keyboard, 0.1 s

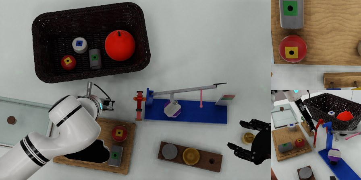R 231 853 154, -65 64 40, 52 0 85, 51. L -93 967 265, 5 93 36, -99 0 14, 36. Camera 1025, 0 96 29, 100 0 0

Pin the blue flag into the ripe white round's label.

L> d1 f3 x1
